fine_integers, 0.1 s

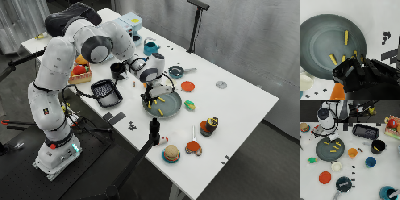R 501 -173 50, -15 7 -99, -88 44 17, 22. Camera -273 -717 1110, 56 39 -74, 57 -82 0
50102,-17339,4952,15925,-25865,-2113,2194

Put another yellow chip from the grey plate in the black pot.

50592,-18005,3852,16345,-25822,-1768,2182
